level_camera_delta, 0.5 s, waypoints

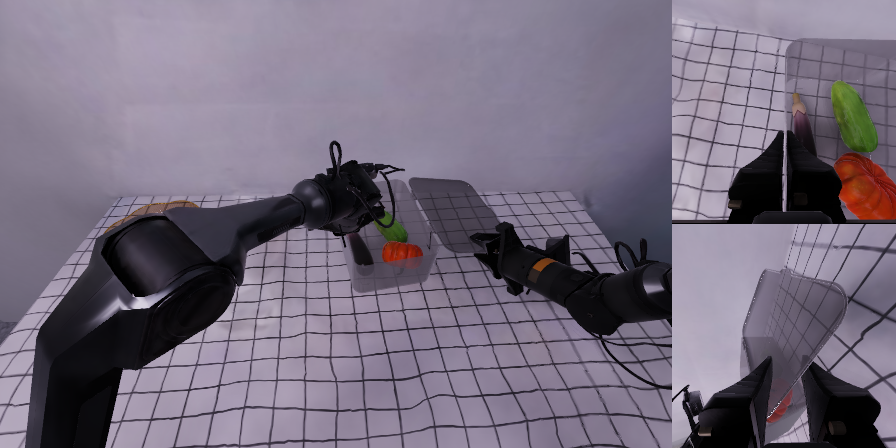R 275 473 383, -33 46 82, 34 87 -35, 34. L 4 465 431, -8 88 47, 98 -2 19, 2. Camera 549, -2 72 69, 100 2 0

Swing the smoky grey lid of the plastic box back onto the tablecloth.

R491523498486507504517 L500500500500500500498
